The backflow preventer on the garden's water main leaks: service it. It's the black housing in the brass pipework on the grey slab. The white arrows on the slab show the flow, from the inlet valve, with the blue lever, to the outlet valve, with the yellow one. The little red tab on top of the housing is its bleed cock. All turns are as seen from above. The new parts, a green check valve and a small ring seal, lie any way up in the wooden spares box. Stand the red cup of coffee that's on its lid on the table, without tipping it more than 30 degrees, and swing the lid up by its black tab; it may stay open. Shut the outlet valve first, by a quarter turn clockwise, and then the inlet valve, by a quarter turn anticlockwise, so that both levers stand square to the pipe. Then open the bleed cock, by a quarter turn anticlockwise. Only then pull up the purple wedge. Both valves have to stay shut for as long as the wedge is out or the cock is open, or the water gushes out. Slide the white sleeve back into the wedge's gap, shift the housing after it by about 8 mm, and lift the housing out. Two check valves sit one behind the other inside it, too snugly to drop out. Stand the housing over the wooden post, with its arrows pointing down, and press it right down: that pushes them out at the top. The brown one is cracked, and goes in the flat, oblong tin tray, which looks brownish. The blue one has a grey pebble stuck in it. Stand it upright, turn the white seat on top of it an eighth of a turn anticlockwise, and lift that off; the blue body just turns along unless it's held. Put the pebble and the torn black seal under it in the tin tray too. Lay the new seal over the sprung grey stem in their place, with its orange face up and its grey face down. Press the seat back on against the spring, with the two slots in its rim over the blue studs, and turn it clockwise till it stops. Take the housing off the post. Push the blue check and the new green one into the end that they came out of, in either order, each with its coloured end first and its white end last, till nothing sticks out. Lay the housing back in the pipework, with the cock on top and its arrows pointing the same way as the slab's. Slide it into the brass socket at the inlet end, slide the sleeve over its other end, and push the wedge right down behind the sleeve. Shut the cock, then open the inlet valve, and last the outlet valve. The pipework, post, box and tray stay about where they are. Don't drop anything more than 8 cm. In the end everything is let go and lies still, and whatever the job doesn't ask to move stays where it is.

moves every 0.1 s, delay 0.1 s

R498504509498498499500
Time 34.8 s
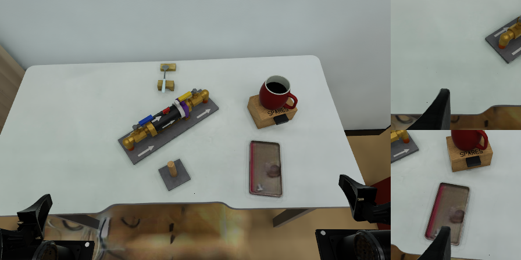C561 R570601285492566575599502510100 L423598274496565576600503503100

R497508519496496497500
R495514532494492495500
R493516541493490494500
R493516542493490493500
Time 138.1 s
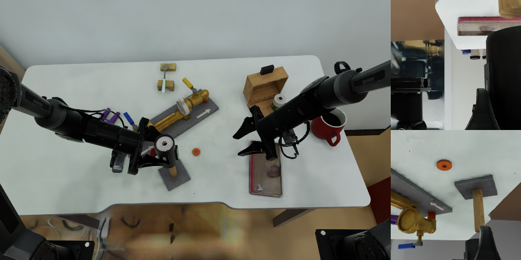C561 R522646320434574487519500402045 L478642314585552492510499600050

L503493497498499496490
L503493497498499496490
L503493497499499496490
L503493497499499496490
L503493497499499496490
L503493497498499496490
L503493497498499496490
L503493497498499497490
L502494497499499497490
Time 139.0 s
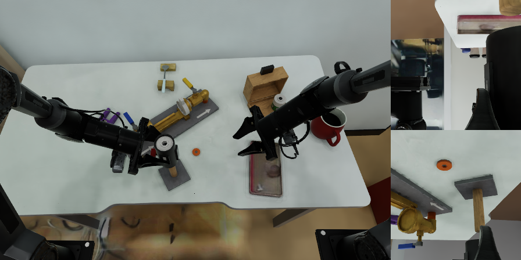C561 R522646320434574487519500402045 L478642314586551492509499600050

L502495497499499497490
L502494498499499497490
L502494498
L502494498
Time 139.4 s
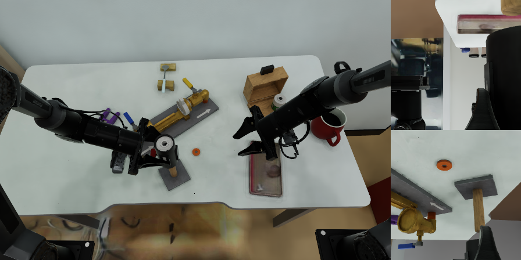C561 R522646320434574487519500402045 L478642314586551493509500600050

L502494498
L502494498
L502494498
L502494498
L502495498
L502496499
L501498500
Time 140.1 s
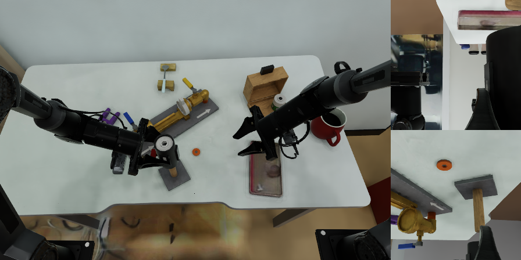C561 R522646320434574487519500402045 L479641313587549492508501600050

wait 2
L500501500501501500490
L500504499501502500490
L500507499
L500509499500503500490
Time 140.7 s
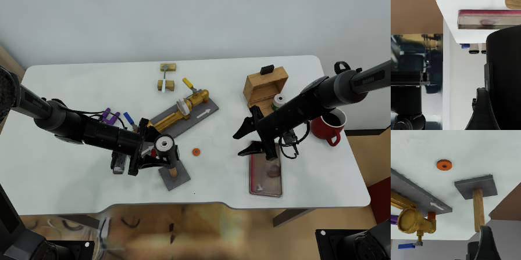C561 R522646320434574487519500402045 L479641313587549492509500600050

L500509500
L500509502
L500509502
L500510502
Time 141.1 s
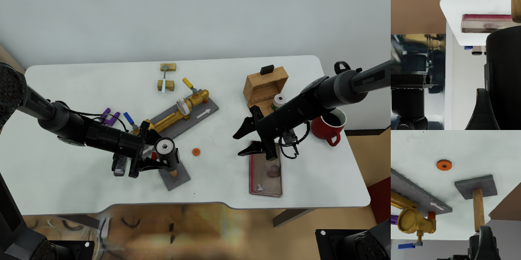C561 R522646320434574487519500402045 L479644312587548490510501599050

L500510503
L500510504
L500510505
L500510504501501500490
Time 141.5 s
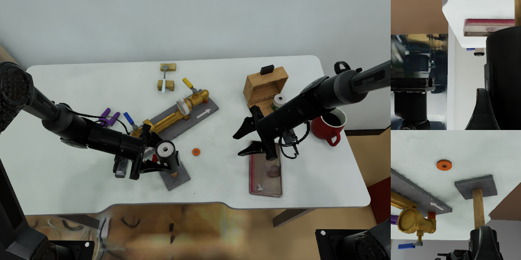C561 R522646320434574487519500402045 L479646312587548490511501599050

L500509503
L500509502
L500511501
L500512501
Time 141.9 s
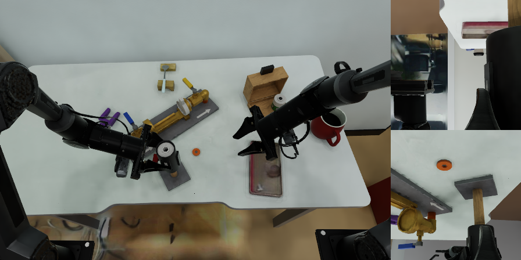C561 R522646320434574487519500402045 L479648313587547490511500599050

L500514501
L500514501
L500514501
L500515501
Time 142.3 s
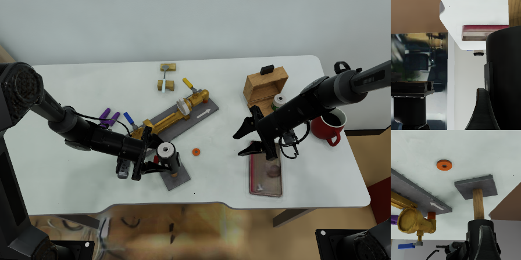C561 R522646320434574487519500402045 L479651313588547490511500599050

L500513501
L500513501
L500514501
L500515501
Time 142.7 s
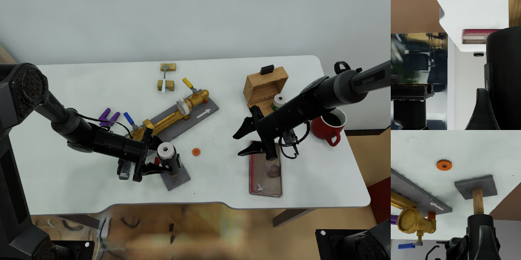C561 R522646320434574487519500402045 L479653313588547490511500599050

L500515501
L500515500
L500516500
L499516501
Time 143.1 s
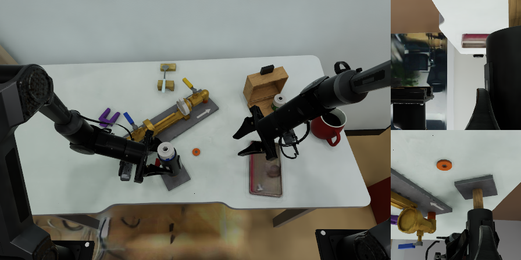C561 R522646320434574487519500402045 L479656313588546490511500599050

L499514500
L500514500
L500515501
L499516501
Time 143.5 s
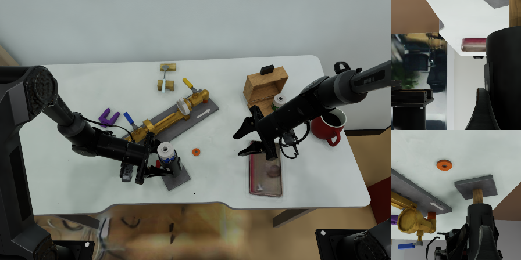C561 R522646320434574487519500402045 L479658313588546490511500599050

L499516500
L499516500
L499516501
L499516501
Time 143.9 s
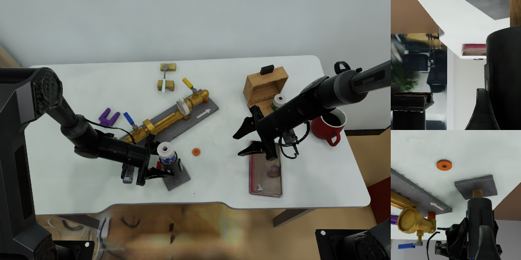C561 R522646320434574487519500402045 L479662312588546490511501599050

L499514501
L499514500
L499515500
L499516500
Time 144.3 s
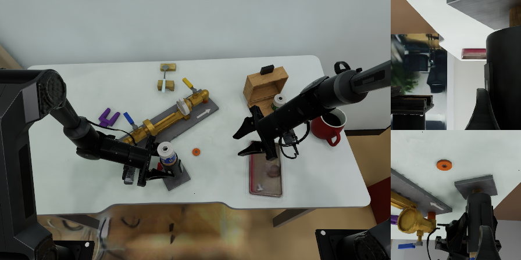C561 R522646320434574487519500402045 L479664313588546490511501599050

L499517501501501503490
L499517500500501503490
L499516500500501503490
L499513500500501503490
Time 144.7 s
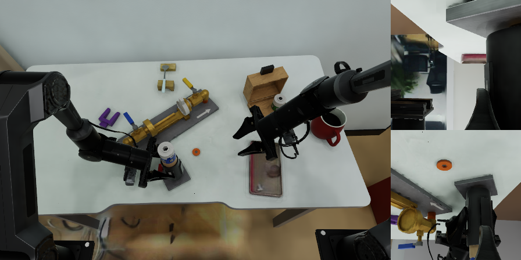C561 R522646320434574487519500402045 L479667313588546490511501599050

L499510500501501503490
L499509500501501503490
L499509500501501503490
L499509500501501503490
L499509500500501503490
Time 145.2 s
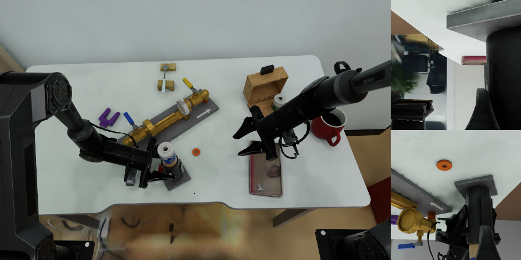C561 R522646320434574487519500402045 L479668313588546490511500599050

L499509500500501503490
L499509500500501503490
L499509500501501503490
L499509500501501503490
L499509500500501503490
L499509500500501503490
L499509500500501503490
L499509500500501503490
L499509500500501503490
L499509500501501503490
L499509500501501503490
L499509500500501503490
L499509500500501503490
L499509500500501503490
L499509500500501503490
L499509500500501503490
L499509500500501503490
L499509500501501503490
L499509500501501503490
R491495498500502500513 L499506500500501502490
R482490496500504500513 L500504500
R462480492500508499508 L500502500500500501490
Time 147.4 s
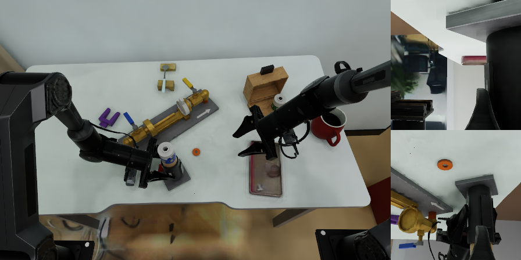C561 R521646320434575488518500402053 L479668313588546490511500599050

R447472488499511499500 L500500500500500500490
R438466486498514499500
R436464487498515499500
R436463489499516499500
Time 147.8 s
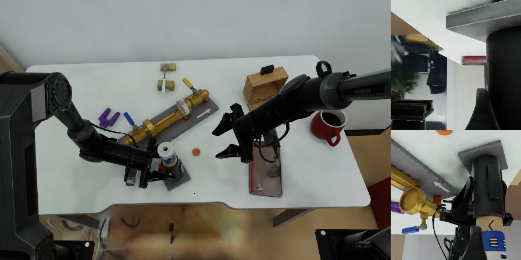C561 R505637317435576494509500400058 L479668313588546490511500599050

R436462491499516499500
R450470493500513499500
R463478495500510499500
R480488498501506499500
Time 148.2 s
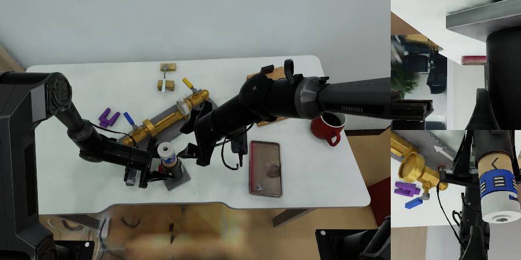C561 R486626313436577503494499400058 L479668313588546490511500599050

R491494501501503499500
R496497501
R497498501
R497498500
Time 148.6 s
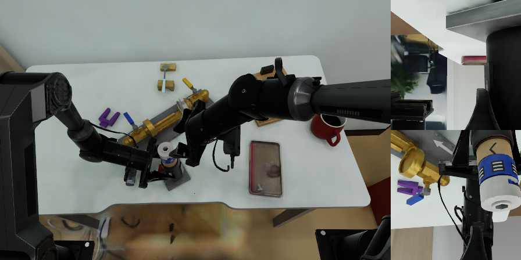C561 R483624313438578505491499400058 L479668313588546490511500599050

R498498500
R498498500
R498498501
R498498501
R498498501
R497498500
R497498501
R498498501
R498499501
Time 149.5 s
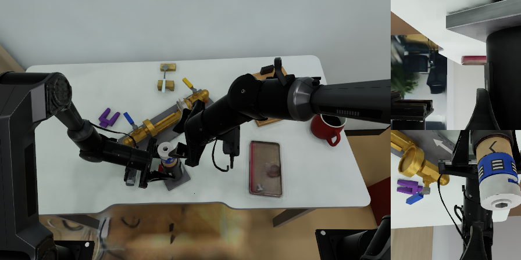C561 R483624313438578505491499400058 L479668313588546490511500599050

hold
hold
hold
hold
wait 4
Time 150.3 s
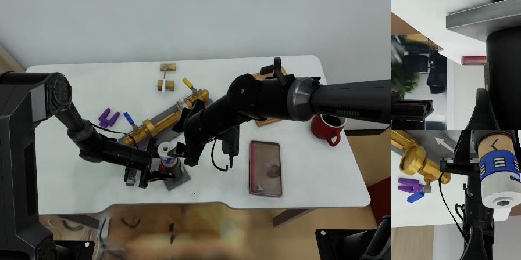C561 R482624313437578506491500400058 L479668313588546490511500599050

R499503500
R497505500
R494511500
R491516501
R489519501
R488520501
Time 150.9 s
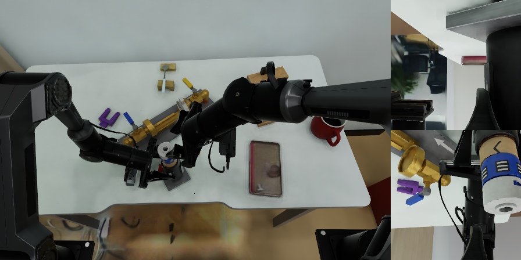C561 R480627313438578506491500400058 L479668313588546490511500599050

R487520501
R487520502
R490516502
R493513501
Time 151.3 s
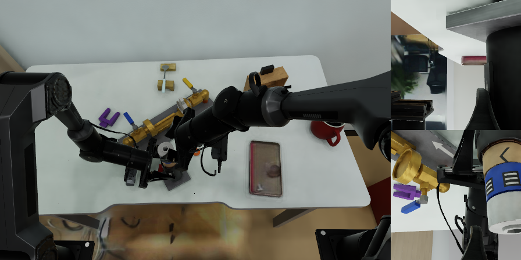C561 R476633313438578506491500400058 L479668313588546490511500599050

R496507500
R498504500
R499502500
R499502500
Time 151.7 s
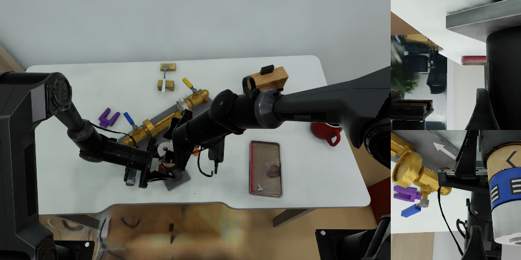C561 R475635314438578507490501400058 L479668313588546490511500599050

R500503499
R500503499
R500503499
R500503499
R500503499
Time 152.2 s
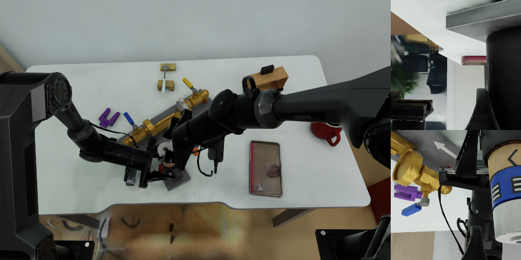C561 R475635314437578507490501400058 L479668313588546490511500599050

R500503499
R500503499
R500503499
R500502500
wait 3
R500501500499501501460
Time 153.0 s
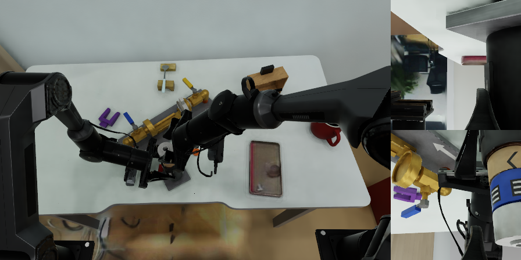C561 R475635314438578507490500400058 L479668313588546490511500599050

R501501500499501501460
R501501500500500500460
R502501499500500500462
R502498499500500500462
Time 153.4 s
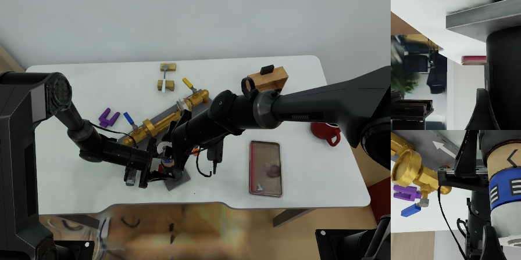C561 R475635314437577507490500401040 L479668313588546490511500599050

R502495499500500499462
R506485500500498499490
R510474500500496500490
R530470501500484500490
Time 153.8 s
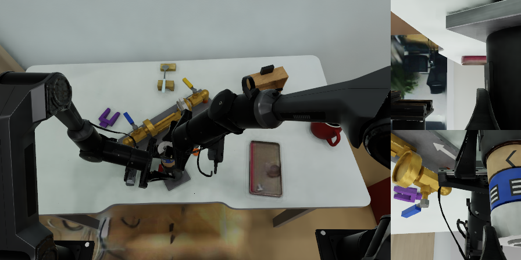C561 R475634314438578506491500400040 L479668313588546490511500599050

R549472503500473500490
R565493505501464499490
R572512504502459499490
R568534501502461499490
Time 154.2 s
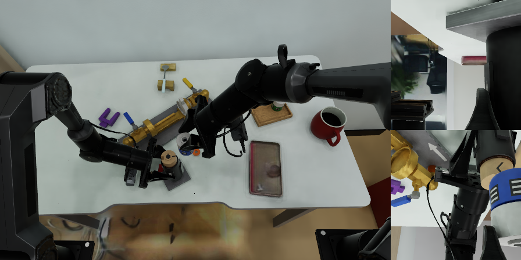C561 R490628316438578489517500402040 L479668313588546490511500599050

R564549500501463499490
R556559499500467499490
R551563500500470500490
R543565500500475500490
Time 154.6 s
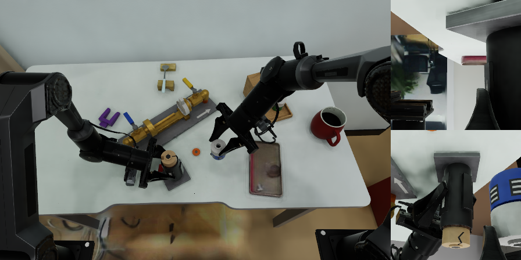C561 R509644317448579467553500415040 L479668313588546490511500599050

R536566500500479500490
R524556499500486501490
R515546500501492501490
R507529501501496500490
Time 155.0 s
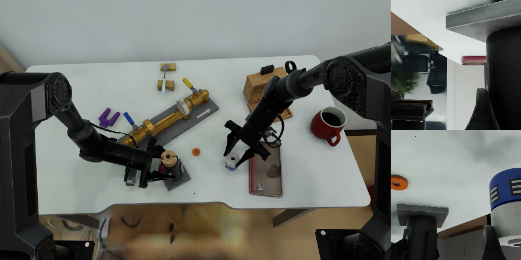C561 R519665316455578457569500428040 L479668313588546490511500599050

R504516501
R502506501
hold
hold
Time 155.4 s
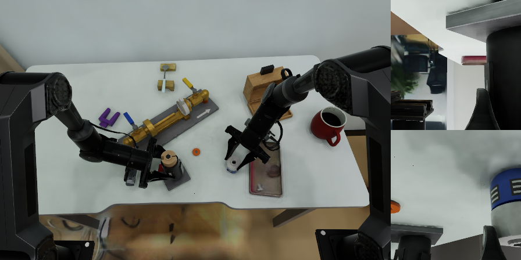C561 R520671317457579456571500430039 L479668313588546490511500599050

hold
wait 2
R501500500499500500520
R501500500500500500520
R501497500500500500517
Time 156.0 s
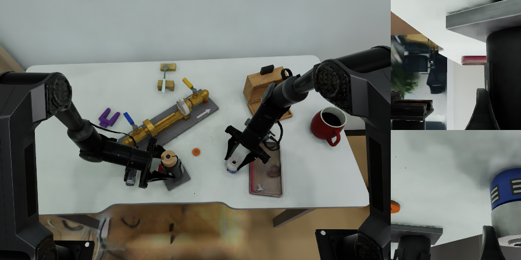C561 R521671317456579456571501430048 L479668313588546490511500599050

R501494501
R504481503
R507468506
R498457505500503500500
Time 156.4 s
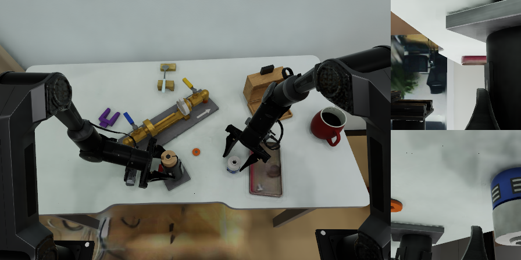C561 R521669318456579457571501430057 L479668313588546490511500599050

R488453502499506500500
R467455496498511501500
R449458490496515502500
R436459485495518504500
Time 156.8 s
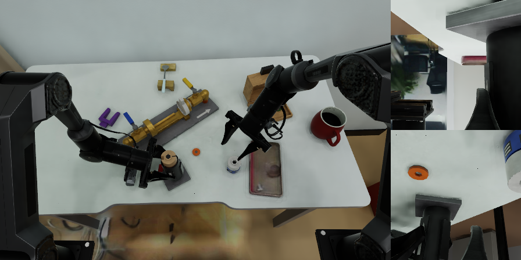C561 R516656321452579462565503424057 L479668313588546490511500599050

R432460486495520504500
R433461488496521503500
R434461489496521503500
R446467492497518503500
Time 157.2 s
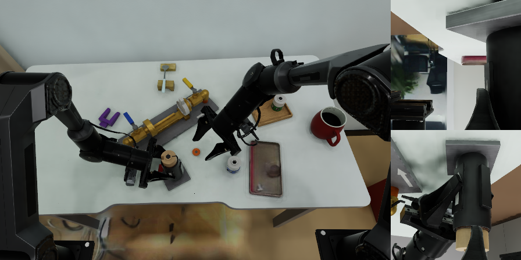C561 R495644317443576469549501413057 L479668313588546490511500599050

R458473495498514503500
R476482498499509502500
R488489500500505501500
R494492501
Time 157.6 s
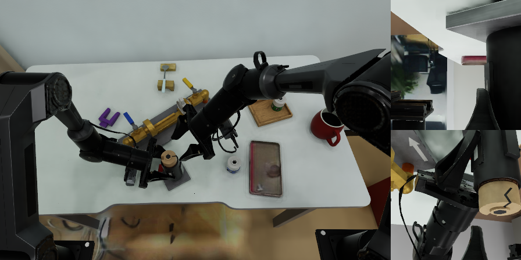C561 R483638315438575476536500407057 L479668313588546490511500599050

R496493501
R497493500
R497494499
R497494499
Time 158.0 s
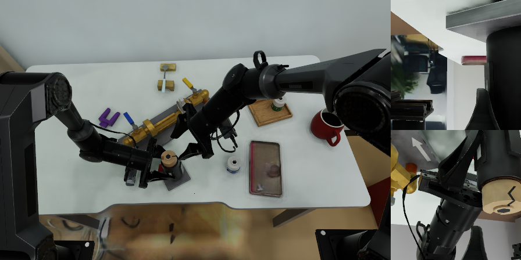C561 R483638316438575477535500406057 L479668313588546490511500599050

R497494499
R497494499
R497494499
R497494499
R498496499
R499498500
hold
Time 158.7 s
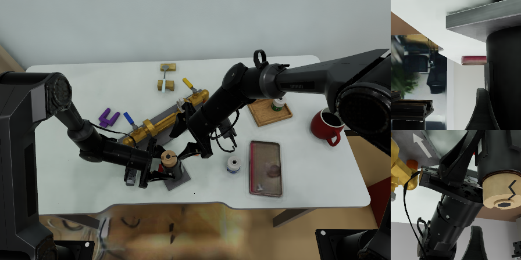C561 R482637315437575477535500406057 L479668313588546490511500599050

hold
R497502499
R495506498
R491513497
R488521495
R486526494
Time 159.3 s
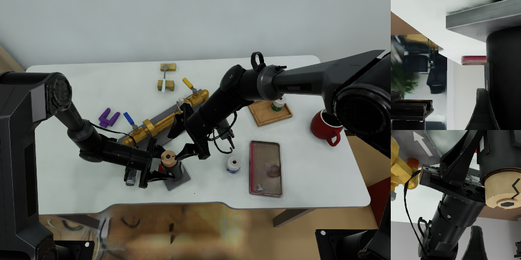C561 R480638315437574478534500406057 L479668313588546490511500599050

R485527494
R487522495
R490518496
R495511498
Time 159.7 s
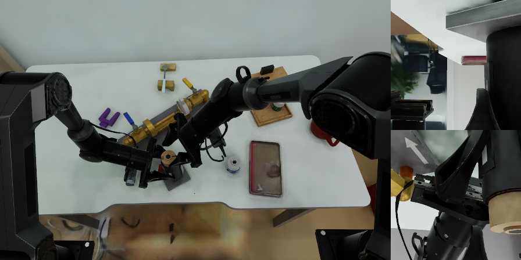C561 R476645313437574478534500406057 L479668313588546490511500599050

R498507499
R499504500
R500504499
R500504499
R500504499
R500504499
R500504499
R501504498
R501505498
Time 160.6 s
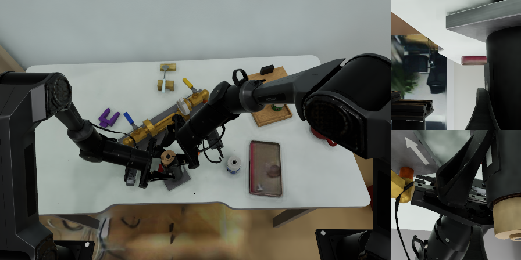C561 R475647313437574478534501406057 L479668313588546490511500599050

R501504498
R501504498
R501503499
R501503499
R501503499
R501503498
R500503498
R500503499
R500502499
R501502499
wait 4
R500501499499499500460
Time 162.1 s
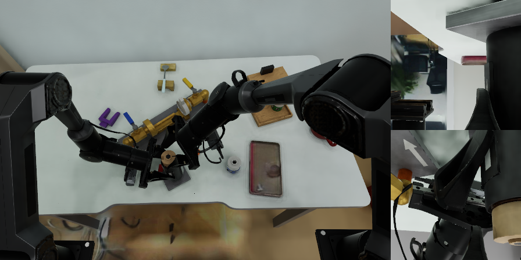C561 R475647313437574478534501406057 L479668313588546490511500599050

R500501499499499500460
R500501499499500500460
R500501500499500500461
R501498499499500500461
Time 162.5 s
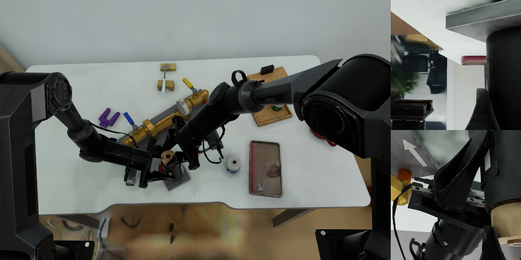C561 R475648313437574477534500406040 L479668313588546490511500599050

R500495499500500500461
R501487499
R501478499
R501469499
R501464499
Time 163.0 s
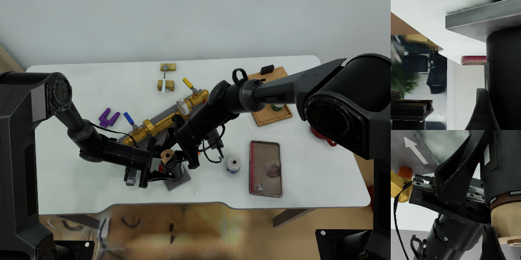C561 R475645313437575478534500406040 L479668313588546490511500599050

R515461496
R528459494
R551468490
R568479489
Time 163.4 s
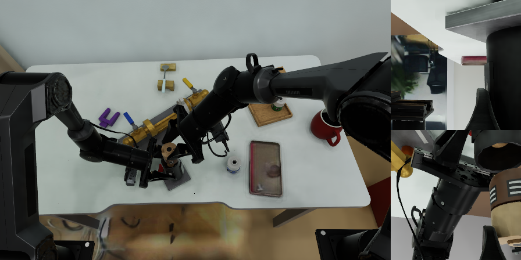C561 R479633312436574478534502406040 L479668313588546490511500599050

R579494488
R581504487500498499490
R579516486
R576525486
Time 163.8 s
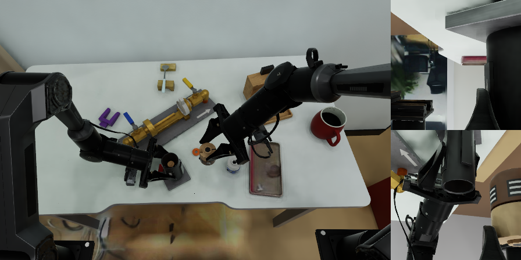C561 R504631309437574478532500405040 L479668313588546490511500599050

R572534486
R569540486500497500490
R564547485499497500490
R561552485
